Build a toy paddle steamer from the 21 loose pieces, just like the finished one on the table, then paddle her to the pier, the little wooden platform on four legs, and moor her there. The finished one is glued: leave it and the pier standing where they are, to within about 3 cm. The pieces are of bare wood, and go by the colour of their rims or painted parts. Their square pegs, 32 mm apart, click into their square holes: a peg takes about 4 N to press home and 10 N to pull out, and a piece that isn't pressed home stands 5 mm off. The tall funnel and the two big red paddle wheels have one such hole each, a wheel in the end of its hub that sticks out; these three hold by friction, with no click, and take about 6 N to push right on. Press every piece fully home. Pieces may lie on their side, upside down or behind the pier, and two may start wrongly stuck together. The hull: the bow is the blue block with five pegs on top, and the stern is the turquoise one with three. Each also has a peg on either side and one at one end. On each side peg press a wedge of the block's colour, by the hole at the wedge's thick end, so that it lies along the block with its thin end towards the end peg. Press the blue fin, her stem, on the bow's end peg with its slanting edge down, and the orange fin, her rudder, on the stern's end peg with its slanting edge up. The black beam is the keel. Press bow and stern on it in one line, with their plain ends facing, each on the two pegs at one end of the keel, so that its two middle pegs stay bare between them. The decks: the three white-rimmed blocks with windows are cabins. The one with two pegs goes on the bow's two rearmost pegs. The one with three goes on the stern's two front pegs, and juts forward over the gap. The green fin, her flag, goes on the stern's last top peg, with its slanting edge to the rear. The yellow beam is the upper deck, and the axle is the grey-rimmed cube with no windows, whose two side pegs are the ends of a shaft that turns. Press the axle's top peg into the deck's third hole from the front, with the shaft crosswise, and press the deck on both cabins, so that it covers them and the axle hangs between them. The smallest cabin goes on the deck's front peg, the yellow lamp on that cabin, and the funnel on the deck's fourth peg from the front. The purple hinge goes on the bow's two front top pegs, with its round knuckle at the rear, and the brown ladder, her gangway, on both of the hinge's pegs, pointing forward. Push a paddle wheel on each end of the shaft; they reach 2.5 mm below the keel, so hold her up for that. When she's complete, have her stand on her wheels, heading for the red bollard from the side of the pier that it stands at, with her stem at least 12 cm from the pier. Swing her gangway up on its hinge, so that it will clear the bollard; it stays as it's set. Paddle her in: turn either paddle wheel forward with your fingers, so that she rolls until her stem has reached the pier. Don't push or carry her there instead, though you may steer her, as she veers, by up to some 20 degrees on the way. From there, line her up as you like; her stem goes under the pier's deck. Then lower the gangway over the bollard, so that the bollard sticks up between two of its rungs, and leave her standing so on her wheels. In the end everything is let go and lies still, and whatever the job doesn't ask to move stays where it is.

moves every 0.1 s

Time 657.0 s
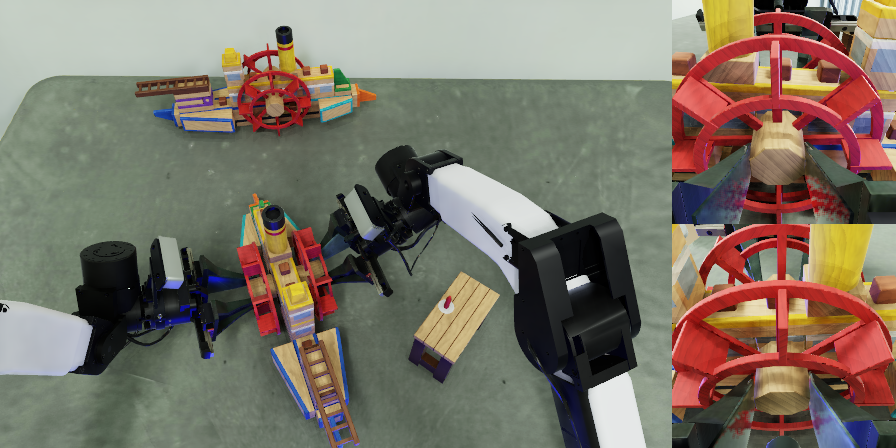C553 R496662343418549470467503594031 L479662337592526530532496405031

R493494495 L505494501504503497490
R493494496501497500490 L505494501505501497490
R495496497 L504495501504500499490
R497497498500498501490 L503496501503500500490
R498498498 L503496502
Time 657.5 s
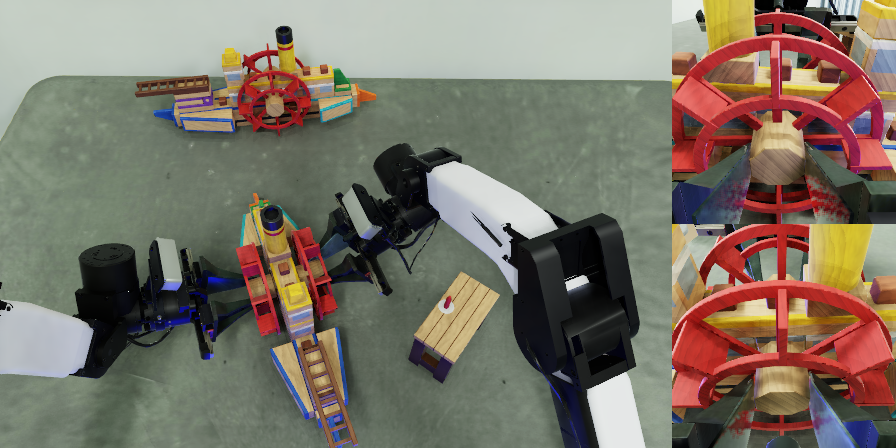C553 R496662343419551470467503594031 L479662337592525531532496405031

R499498500500500501490 L502497502502501501490
R501499501 L501498502
L502498501
L502498501
L502498502
L501498502
